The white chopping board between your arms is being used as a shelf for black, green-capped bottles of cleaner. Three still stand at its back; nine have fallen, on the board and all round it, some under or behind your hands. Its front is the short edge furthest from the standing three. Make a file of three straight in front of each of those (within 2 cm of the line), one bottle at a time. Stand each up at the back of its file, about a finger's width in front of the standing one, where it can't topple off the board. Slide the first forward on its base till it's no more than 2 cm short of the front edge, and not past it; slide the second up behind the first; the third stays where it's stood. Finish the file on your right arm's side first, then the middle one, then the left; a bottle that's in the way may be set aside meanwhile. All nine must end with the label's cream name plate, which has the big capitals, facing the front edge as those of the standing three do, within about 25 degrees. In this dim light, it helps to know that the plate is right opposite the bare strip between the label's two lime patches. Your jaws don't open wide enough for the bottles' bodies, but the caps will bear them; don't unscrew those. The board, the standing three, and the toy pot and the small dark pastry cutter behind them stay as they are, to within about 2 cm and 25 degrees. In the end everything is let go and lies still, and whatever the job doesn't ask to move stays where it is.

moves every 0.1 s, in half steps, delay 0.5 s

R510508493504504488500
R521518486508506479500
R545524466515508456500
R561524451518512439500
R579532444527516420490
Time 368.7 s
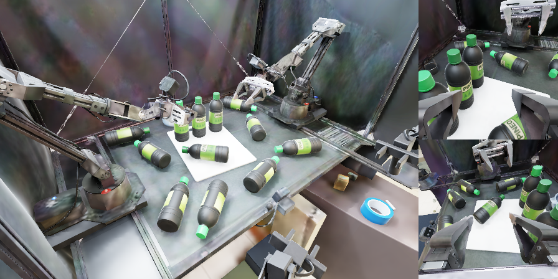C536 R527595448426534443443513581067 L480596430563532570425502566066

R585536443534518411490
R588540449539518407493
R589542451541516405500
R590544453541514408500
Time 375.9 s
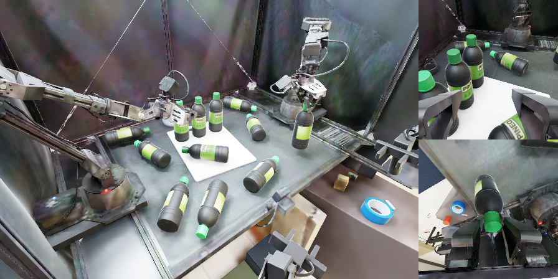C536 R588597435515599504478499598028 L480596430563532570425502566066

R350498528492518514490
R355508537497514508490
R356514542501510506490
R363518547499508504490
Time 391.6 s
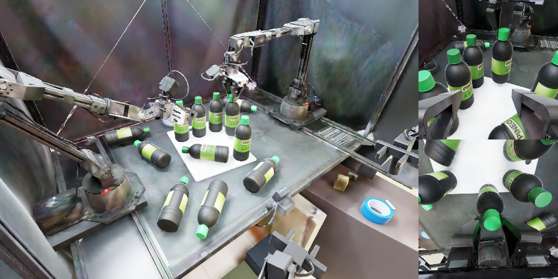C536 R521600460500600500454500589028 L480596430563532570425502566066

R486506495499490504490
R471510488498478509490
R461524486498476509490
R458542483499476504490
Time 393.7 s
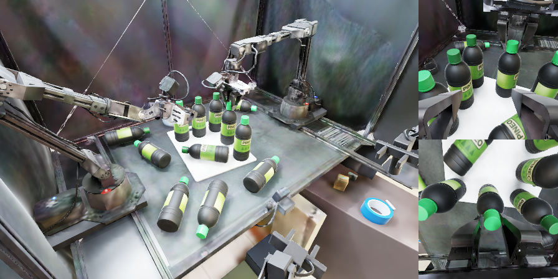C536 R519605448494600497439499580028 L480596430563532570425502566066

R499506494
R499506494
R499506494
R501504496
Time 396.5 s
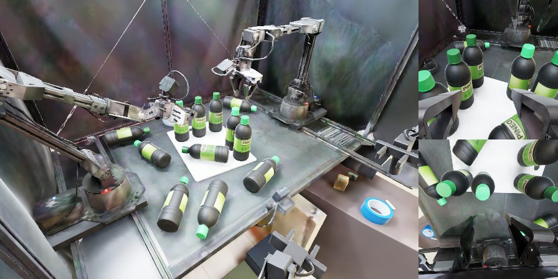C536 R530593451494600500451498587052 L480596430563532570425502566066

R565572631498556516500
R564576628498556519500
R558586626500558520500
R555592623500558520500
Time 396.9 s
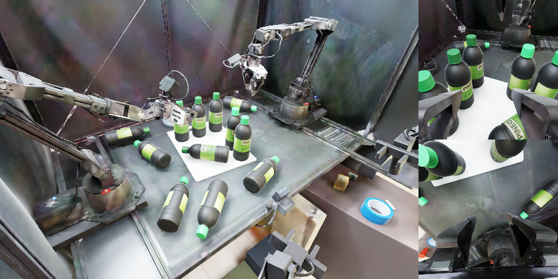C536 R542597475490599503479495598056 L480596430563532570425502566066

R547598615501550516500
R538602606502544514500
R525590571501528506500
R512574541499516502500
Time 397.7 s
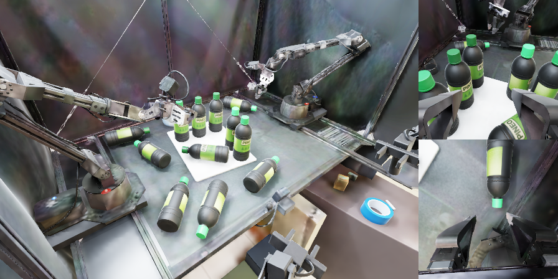C536 R560623518468594515543500590056 L480596430563532570425502566066

R510518500498502493500
R510516500498502493500
R507512500
R504508501
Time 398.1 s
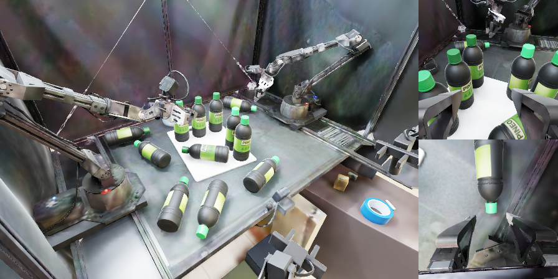C536 R560627520467593516545501589056 L480596430563532570425502566066

R503504500
hold
hold
hold
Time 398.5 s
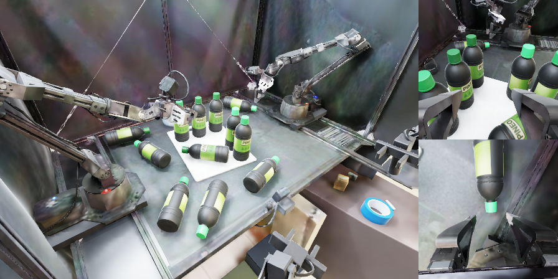C536 R561629520469594515545500589056 L480596430563532570425502566066

R491532506
R484564511
R478574513503502500494
R476570512502500501494
R484542505
R493518502
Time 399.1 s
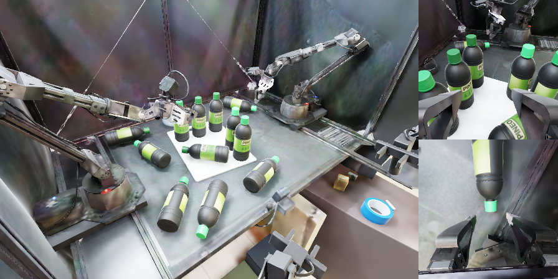C536 R561631520470594515546500589056 L480596430563532570425502566066

hold
hold
R499498502502500501493
R500498503500500500493
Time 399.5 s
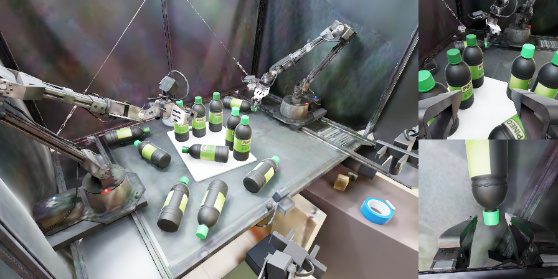C536 R558642522471594515547500589051 L480596430563532570425502566066

R499498502500500500495
hold
hold
hold
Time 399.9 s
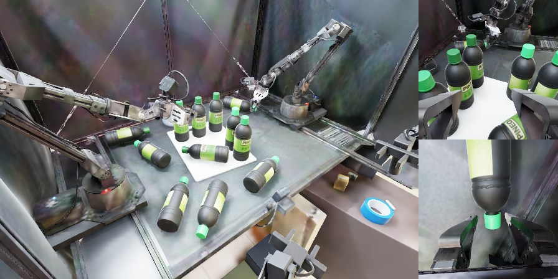C536 R557644522470594515546500589048 L480596430563532570425502566066

R499498502500500500460
R498498499500500500460
R498500499500500500471
R497498500500500500473
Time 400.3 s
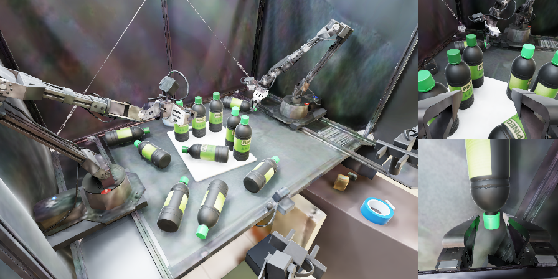C536 R557644522470594515546500589044 L480596430563532570425502566066

R497498500500500500473
R497498500500500500473
R500478500
R502456497
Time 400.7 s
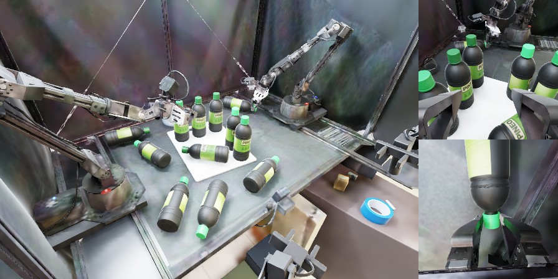C536 R558644522471594515546500589028 L480596430563532570425502566066

R508414493
R509382492
R498370496
R486368502
R451390519
R425412534
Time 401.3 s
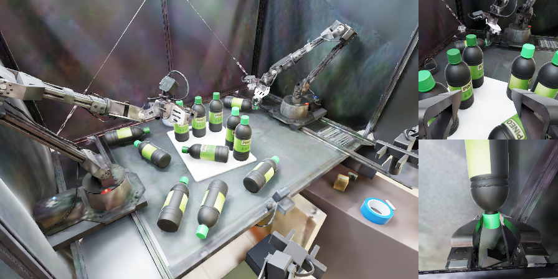C536 R559637522472595516547499588028 L480596430563532570425502566066

R404442548
R396458552
R414460545
R433458537
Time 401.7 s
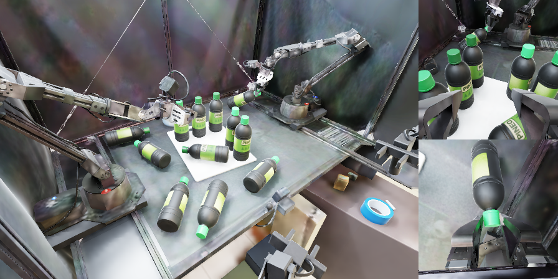C536 R558616522472595515546499589029 L480596430563532570425502566066

R459436512496498495490
R474414491490498483490
R483418450482496467490
R486436412478492456490
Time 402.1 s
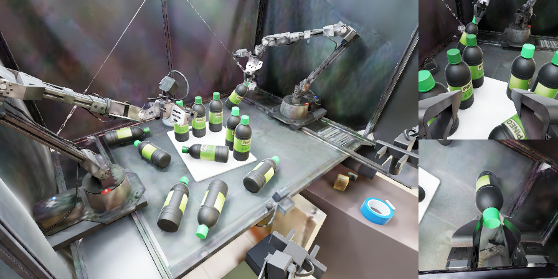C536 R542609530472595515546500589028 L480596430563532570425502566066

R484458378482486464490
R483472362488482476490
R479482357494480491490
R479490357498482496490
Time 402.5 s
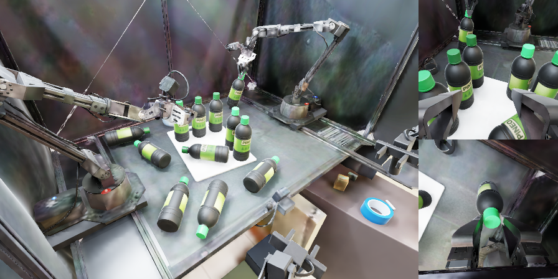C536 R538599529485598509547499588028 L480596430563532570425502566066

R475498359498486499490
R472500360496490499490
R466506365494498498490
R461506369495504496490
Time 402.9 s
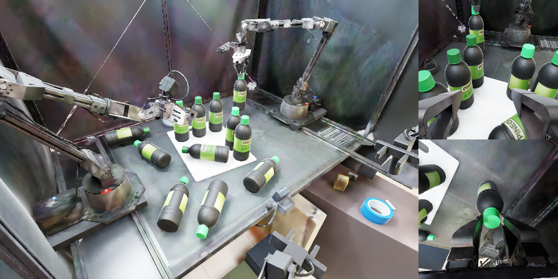C536 R536595510503600500541499591028 L480596430563532570425502566066

R463504395497506498490
R466498422497506500490
R480490460
R489486482
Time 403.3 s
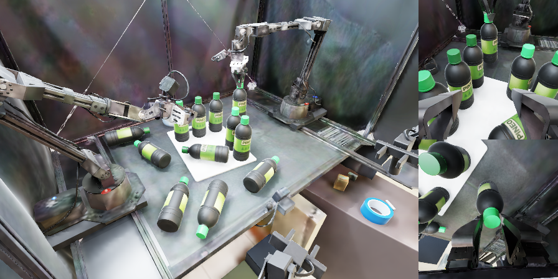C536 R531597483508600499536498593028 L480596430563532570425502566066

R496482495
R496482495
R499484494
R499484494
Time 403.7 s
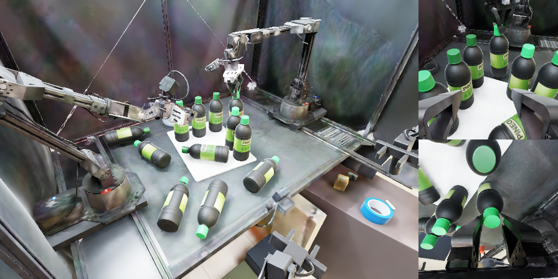C536 R526600469511599498540498592028 L480596430563532570425502566066

R500486497
R501488496
R500488500
R500490500
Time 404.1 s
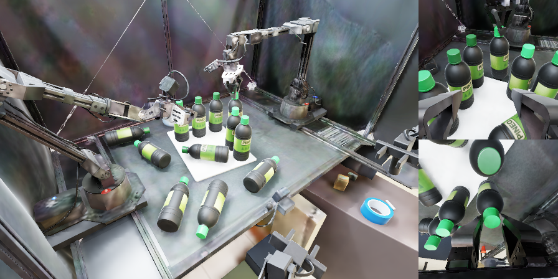C536 R525600468511599498540498592028 L480596430563532570425502566066

R500492500
R500496500
hold
hold
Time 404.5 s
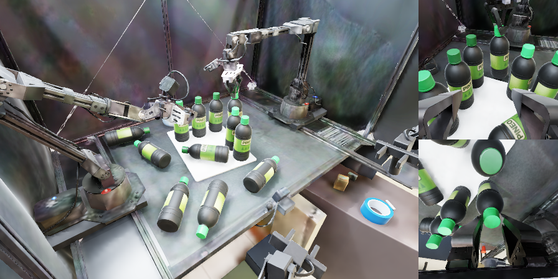C536 R525600468510599497540498592028 L480596430563532570425502566066

hold
hold
R482502481504498505490
R463504463506498512490
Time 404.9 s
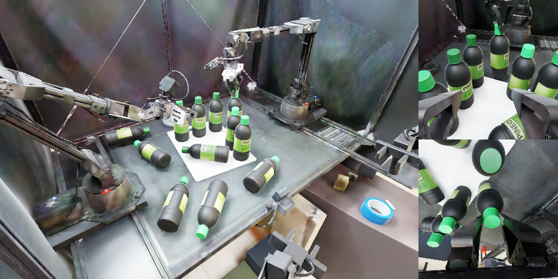C536 R525598468509600497540499592028 L480596430563532570425502566066

R448520446507500510490
R440536440505502506490
R457546461
R476548482
R490536497
R496526502
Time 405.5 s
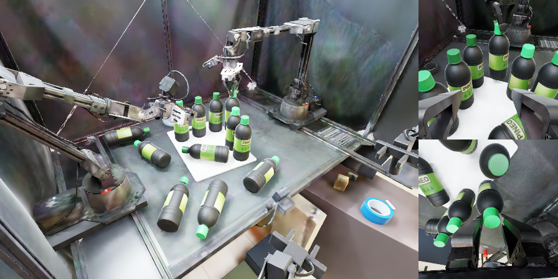C536 R520597463503600499540500592028 L480596430563532570425502566066

R500522503
R502522504504502495490
R502522504504502495490
R503522502502500494490
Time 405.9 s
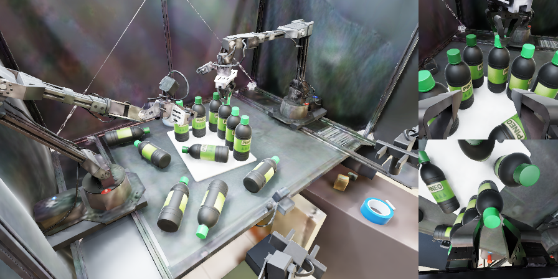C536 R515602457501600499540501591028 L480596430563532570425502566066

R503516502
R500510503
R502506504
R499504504
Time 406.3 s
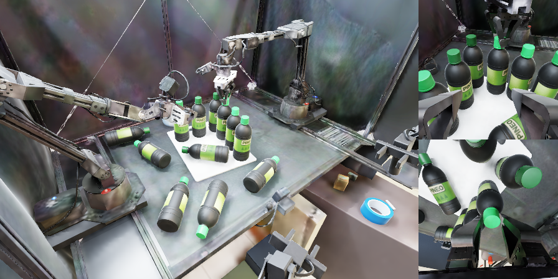C536 R514602457500600499541501591028 L480596430563532570425502566066

hold
hold
R499502502500500500518
R500500500500500500518
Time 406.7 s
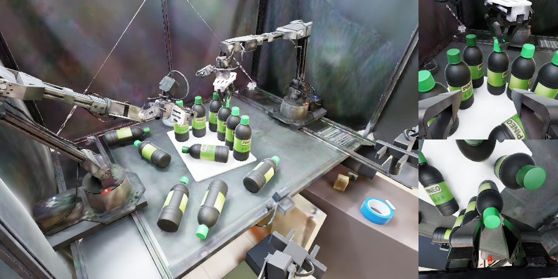C536 R515604457502600500541499591028 L480596430563532570425501566066

R500502500501500498515
hold
hold
hold
hold
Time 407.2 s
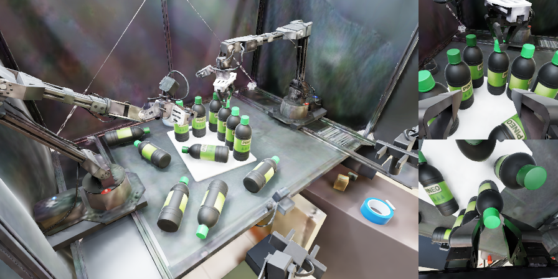C536 R515605457502600500541500591042 L480596430563532570425501566066

R498478499 L498508499498506513500
R498452499 L497518498498512526500
R519412512496500512505 L493530500495526551500
R539382521490500523505 L487538500490538570500
R568362536482502541510 L482548497482550584500
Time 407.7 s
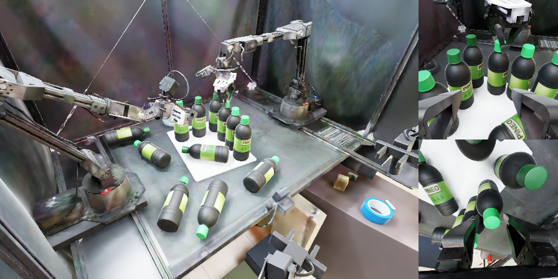C536 R515605457503600500541499591044 L480596430563532570425501566066

R594372548476502552508 L481550496474558588500
R601390553470502560505 L480556493465564586494
R601404553469502564500 L476554492461568583494
R579436539473500552500 L479554492459564572493
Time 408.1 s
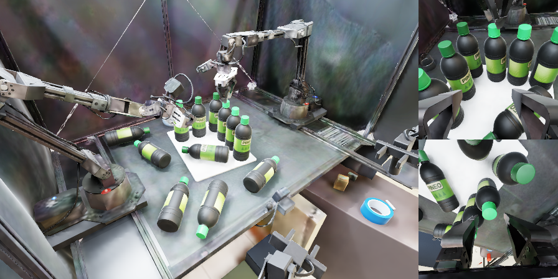C536 R517593458498600498541503591048 L479602428561553559439483577066

R554460528481500538500 L479558492458560563495
R525488514491500518500 L488550496470540540500
R508504503498500506500 L497540498484522521500
R499514502 L503520500494508508500
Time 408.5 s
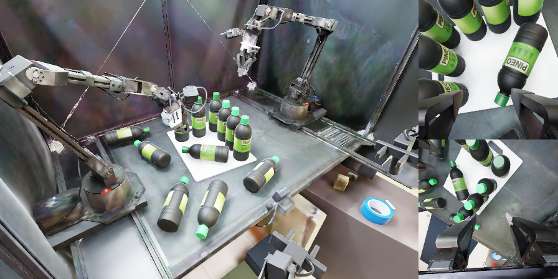C536 R532573466468593484536528589056 L476612427542586530480477595063

R497512498 L504504501
R496514499 L507494500
R496512499 L507490500
R497512498 L507490500
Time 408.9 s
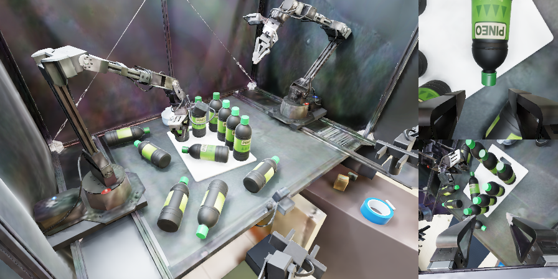C536 R541563471447581474528545585056 L472625425513599498518500598057

R497508498 L507490500
R498504499 L506492499
L504492501
L503494500
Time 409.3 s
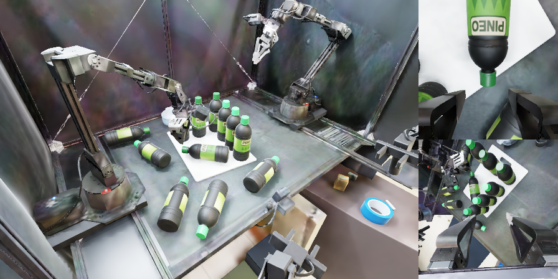C536 R541564471447581474528545585056 L472626425511599497519501598057

L503496500
hold
hold
hold
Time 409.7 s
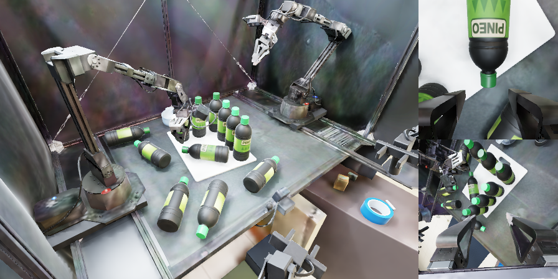C536 R541565471448582475529544585056 L473626425511599497519501598057

L500532500
L502566501
L501584496499502502494
L500586490498502503494
L497558488
L494534488
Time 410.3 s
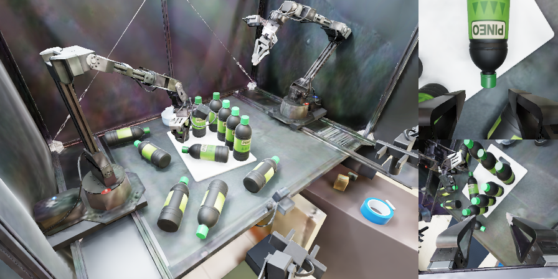C536 R541565471448582475529544585056 L473625426512599498520500598057

L491518488
L490514490
L490512490496498502492
L490512490496498502492
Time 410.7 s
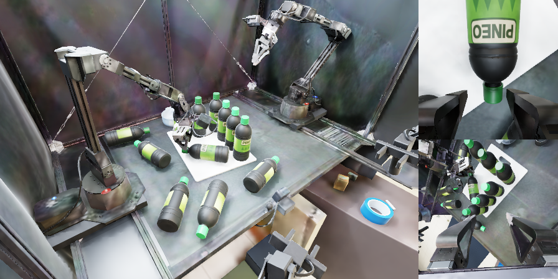C536 R541565471448582475529544585056 L475636426513599499520498598052

L494508495498500503495
L495506496
L497504498
L497502498
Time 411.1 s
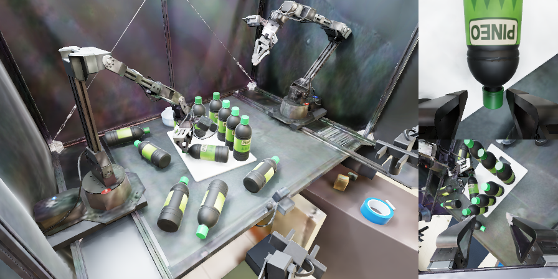C536 R541565471448582475529544585056 L475638426513599499520499598050

L498500499500500500460
L498500499500498500460
L499500502500498500471
L499500502500500500473
